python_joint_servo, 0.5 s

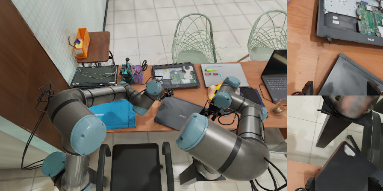R joints 52 -108 139 -101 -90 -50, 247 -422 97, -27 22 -94, -18 95 27, 87. L joints -134 -117 -103 -23 93 -230, 423 -171 106, 35 -27 -90, 6 -95 31, 87. Camera -165 -41 1070, 53 0 -85, -3 -100 -2
right.servo_j([0.909, -1.878, 2.419, -1.757, -1.563, -0.877])
right.gripper.move(0.087)
left.servo_j([-2.334, -2.046, -1.805, -0.404, 1.624, -4.013])
left.gripper.move(0.087)

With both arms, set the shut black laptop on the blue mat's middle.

right.servo_j([0.884, -1.869, 2.482, -1.823, -1.571, -0.877])
right.gripper.move(0.088)
left.servo_j([-2.349, -2.117, -1.789, -0.347, 1.624, -4.034])
left.gripper.move(0.088)
